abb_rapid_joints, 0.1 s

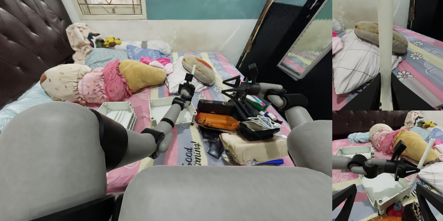R joints 4 45 23 -115 39 20 -74, 533 -226 328, 37 91 -15, 93 -38 -1, 89. L joints -15 -18 -18 -64 -8 2 -1, 720 -98 217, 91 -41 -11, -41 -91 -3, 14. Torso joints 371. Base. Camera 65 61 644, 69 0 -72, 1 -100 0
T_ROB_R: MoveAbsJ [4.3,44.7,22.8,-115.3,38.9,20.5,-73.9], vmax, fine, tool0;
T_ROB_R: g_MoveTo 89.3;
T_ROB_L: MoveAbsJ [-14.6,-18.0,-17.5,-63.7,-7.8,1.9,-0.7], vmax, fine, tool0;
T_ROB_L: g_MoveTo 14.1;
Set_torso [370.9];
Set_base [0.0,0.0,0.0];

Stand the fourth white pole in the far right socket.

T_ROB_L: MoveAbsJ [-11.8,-16.9,-17.5,-64.0,-7.8,-5.7,-1.4], vmax, fine, tool0;
T_ROB_L: g_MoveTo 0.0;
